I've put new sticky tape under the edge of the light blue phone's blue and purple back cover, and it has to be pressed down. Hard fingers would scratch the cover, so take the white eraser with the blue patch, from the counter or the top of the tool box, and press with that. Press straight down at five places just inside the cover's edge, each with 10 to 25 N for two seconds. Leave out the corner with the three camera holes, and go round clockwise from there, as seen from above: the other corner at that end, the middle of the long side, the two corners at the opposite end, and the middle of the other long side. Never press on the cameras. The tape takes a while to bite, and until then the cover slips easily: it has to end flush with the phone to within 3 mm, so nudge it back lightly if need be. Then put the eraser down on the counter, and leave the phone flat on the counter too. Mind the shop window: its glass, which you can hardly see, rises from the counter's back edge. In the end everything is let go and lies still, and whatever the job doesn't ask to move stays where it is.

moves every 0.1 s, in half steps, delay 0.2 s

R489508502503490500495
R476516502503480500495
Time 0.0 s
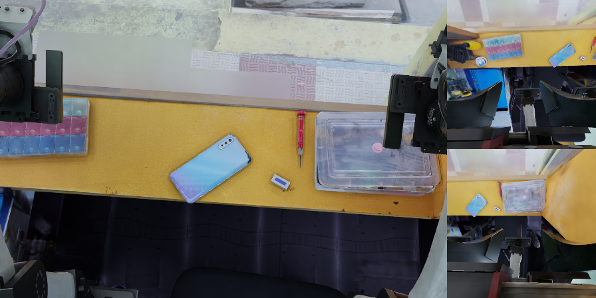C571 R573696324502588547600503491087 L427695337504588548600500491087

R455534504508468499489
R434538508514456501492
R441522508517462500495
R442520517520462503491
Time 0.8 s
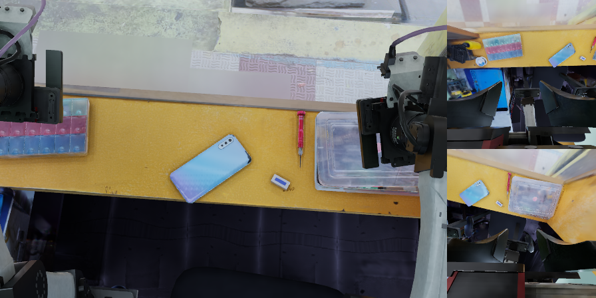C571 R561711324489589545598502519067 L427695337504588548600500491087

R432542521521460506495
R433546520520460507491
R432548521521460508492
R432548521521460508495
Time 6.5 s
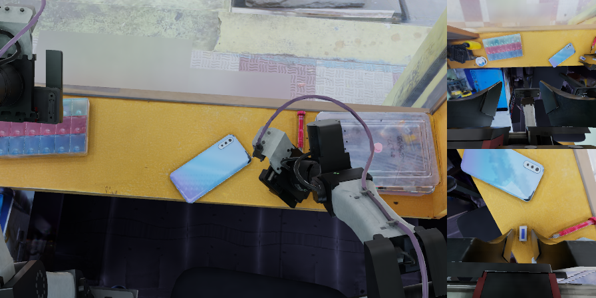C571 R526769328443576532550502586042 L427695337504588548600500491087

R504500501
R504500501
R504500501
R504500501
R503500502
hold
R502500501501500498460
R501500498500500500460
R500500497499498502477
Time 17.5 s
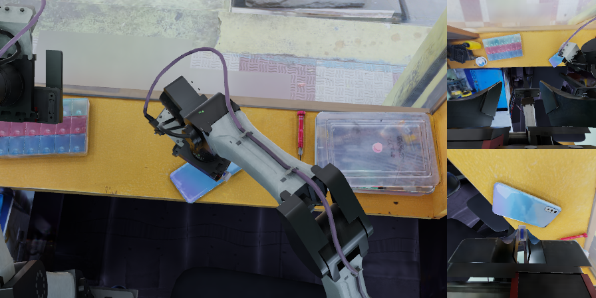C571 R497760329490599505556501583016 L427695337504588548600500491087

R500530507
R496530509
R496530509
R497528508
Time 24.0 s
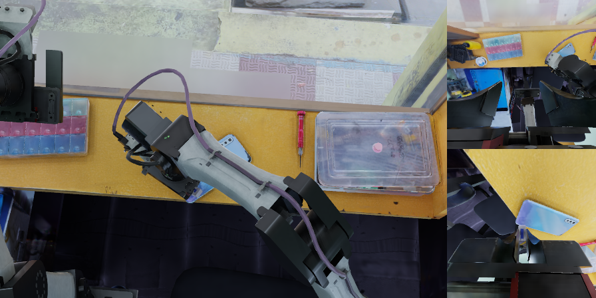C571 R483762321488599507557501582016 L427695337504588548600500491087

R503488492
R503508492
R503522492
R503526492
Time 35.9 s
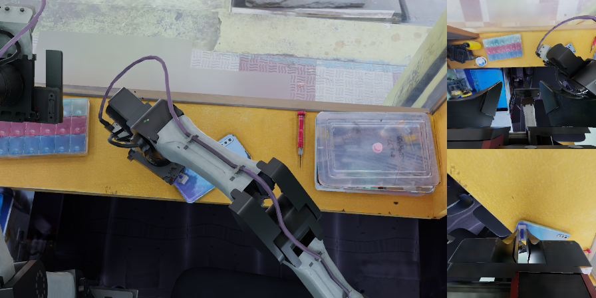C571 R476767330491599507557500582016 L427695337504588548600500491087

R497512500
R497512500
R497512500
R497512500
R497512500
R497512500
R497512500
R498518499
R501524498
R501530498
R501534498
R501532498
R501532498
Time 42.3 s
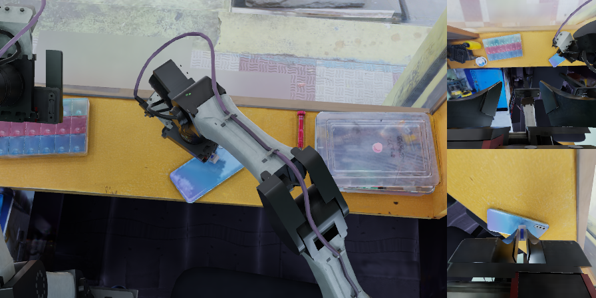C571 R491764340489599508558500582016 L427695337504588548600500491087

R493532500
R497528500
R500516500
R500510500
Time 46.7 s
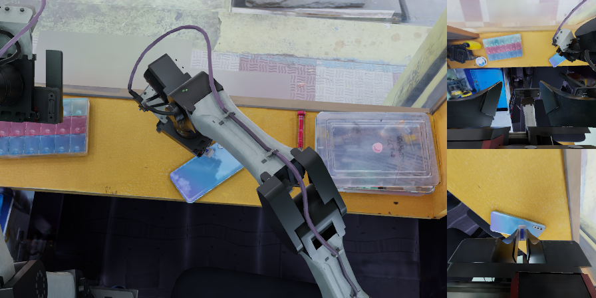C571 R489760342487599510557499582016 L427695337504588548600500491087

R510468487
R506468492
R505468494
R502470497
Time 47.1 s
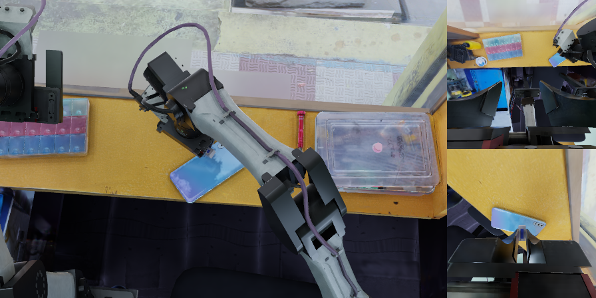C571 R490759341489599508557500582016 L427695337504588548600500491087

R501474498
R501478498
R500482500
R499486502
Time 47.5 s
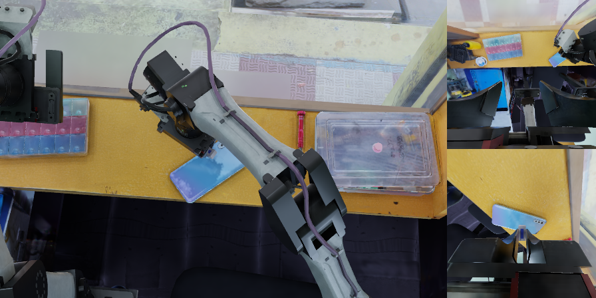C571 R490757340490599507557500582016 L427695337504588548600500491087

R498494503
hold
hold
R499504502
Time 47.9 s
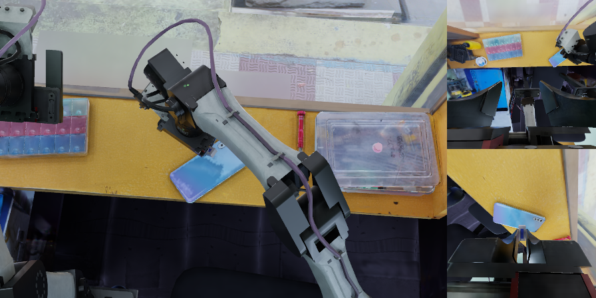C571 R490755340489599508557500582016 L427695337504588548600500491087

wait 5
R500504500
R500504500
R495506506505500506490
R488506513509500514490
R478510523516500525490
R466506535523500532490
R457502550530500540490
R450500560534502545490
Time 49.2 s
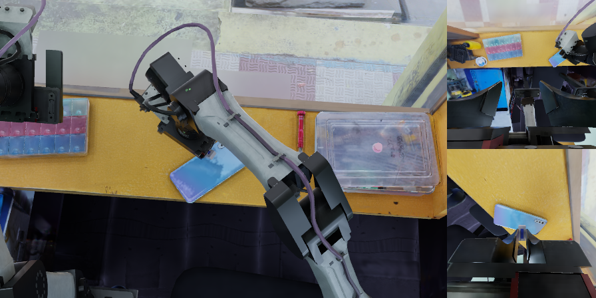C571 R489757339485598509557501582016 L427695337504588548600500491087

R449502564534502548490
R451504566536502549490
R458506566536504549490
R460506563536504549490
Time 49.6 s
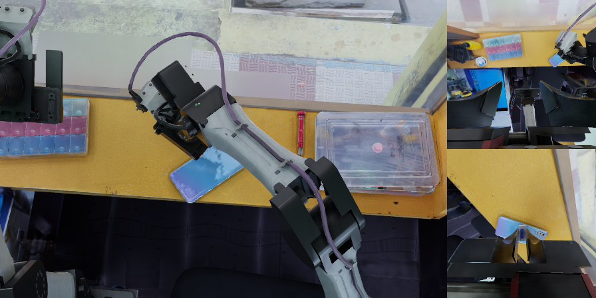C571 R483760342469593519556502583016 L427695337504588548600500491087

R468502556530504540490
R473496550524504531490
R479492544520504523490
R486498535515506516490
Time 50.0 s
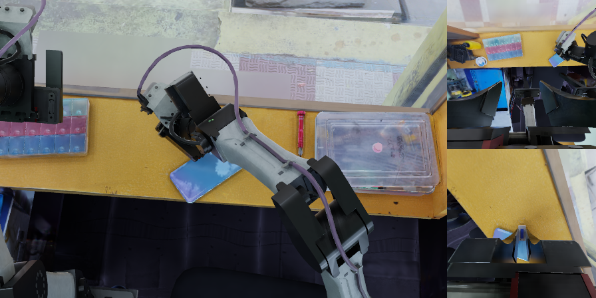C571 R480766346454584528555502584016 L427695337504588548600500491087

R495502526510506513490
R500508523507506510490
R502514521506506509490
R503516520504506508490
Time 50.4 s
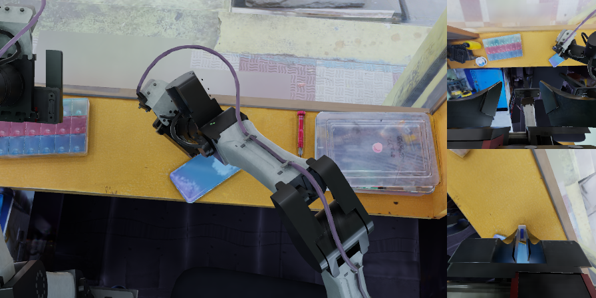C571 R478766348451581531555501584016 L427695337504588548600500491087

R504520518505506506490
R505524516504506505490
R506528515502506504490
R506528515502506504490
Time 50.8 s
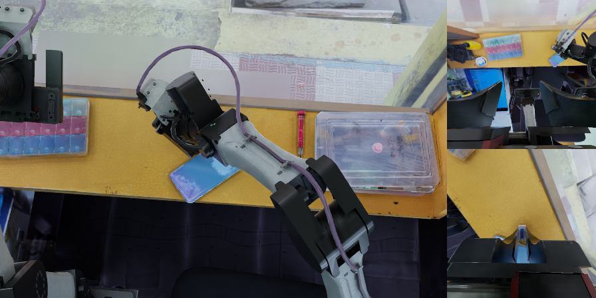C571 R477766349449580533554500584016 L427695337504588548600500491087

R506530515502506504490
R508530513502506504490
R508530513500506503490
R508528513500506503490
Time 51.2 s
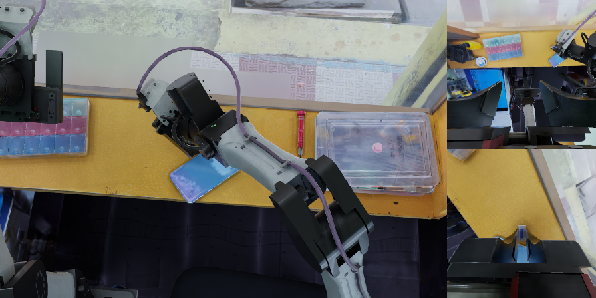C571 R477766349449579533554500584016 L427695337504588548600500491087

R508526513500506503490
R508526513500506503490
R508526513500506503490
R506520509
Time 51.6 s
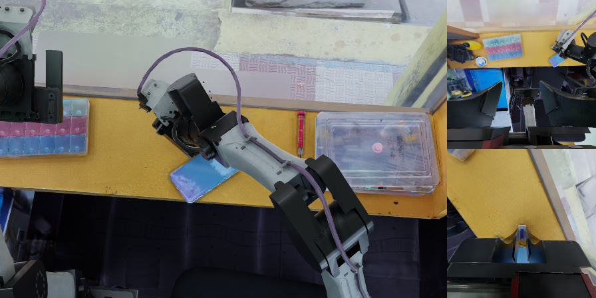C571 R477767350449579534555500584016 L427695337504588548600500491087

R502508507
hold
hold
hold
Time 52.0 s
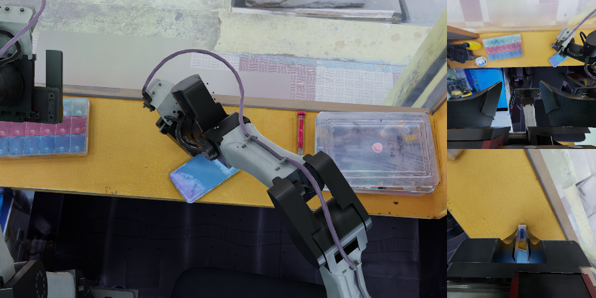C571 R478769351449578535557500582016 L427695337504588548600500491087

hold
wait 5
R501502498498500499525
R501502498498500499525
R501502498498500499521
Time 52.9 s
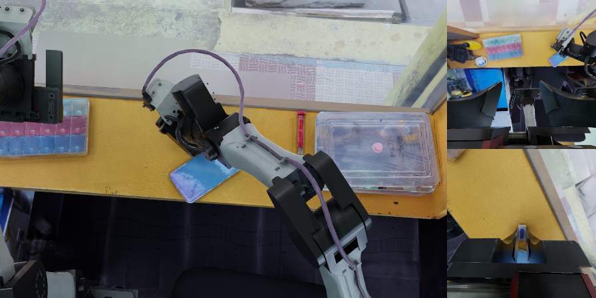C571 R478769351448578535557500582017 L427695337504588548600500491087

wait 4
R502484497
R502468497
R505428486
R508388479
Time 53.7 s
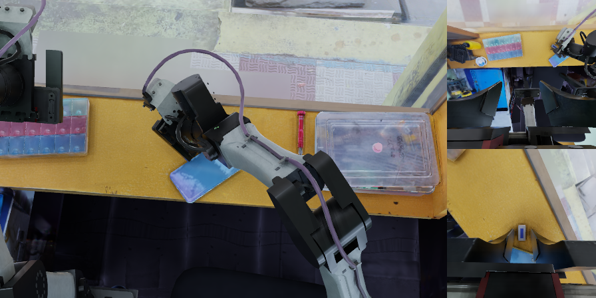C571 R478769351448578535557500582040 L427695337504588548600500491087

R512352464
R504358478508500506500
R504352471511500508500
R503394480508500506500
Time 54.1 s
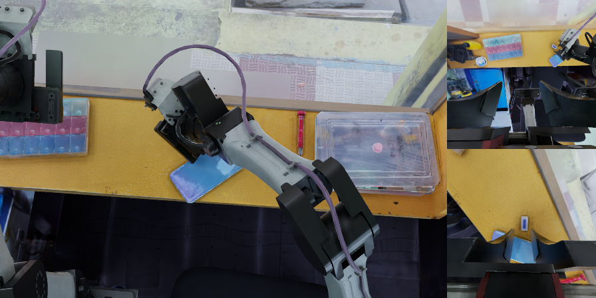C571 R481762347451581532557502582040 L427695337504588548600500491087

R502426481505500504500
R494442491506500505500
R491448496509500504500
R487446500511500506500
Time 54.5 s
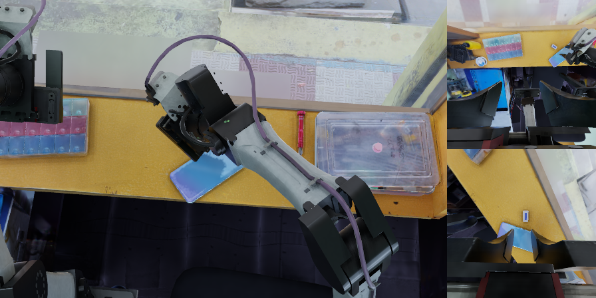C571 R483753345451581532557503582040 L427695337504588548600500491087

R486444502511498506500
R488446503512498507500
R489458504511500506500
R496480502
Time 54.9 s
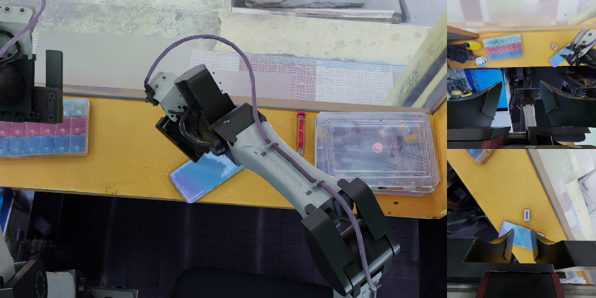C571 R482750344450580532557503582040 L427695337504588548600500491087

hold
R499508504
R500508503
R500508503
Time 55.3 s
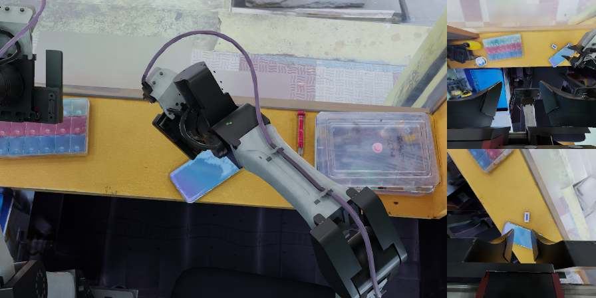C571 R481745344448578535557501582040 L427695337504588548600500491087

R499508502
R499506502
R499506502
R499508502
R499506502
R499506502
R499506502
R499506502
R499506502
R499506502
R499506502
R499506502
R500504500
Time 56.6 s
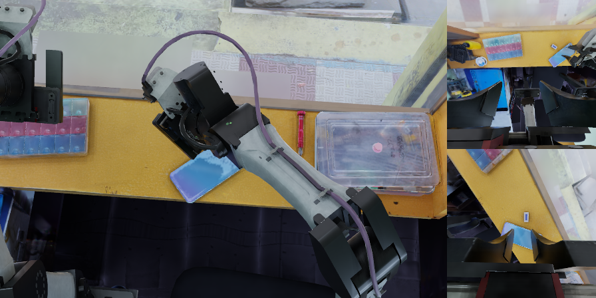C571 R481745344448578535557501582040 L427695337504588548600500491087

hold
hold
hold
hold
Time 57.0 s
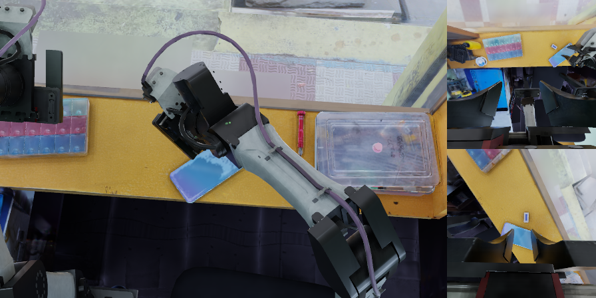C571 R481746344449578535557501582040 L427695337504588548600500491087

done
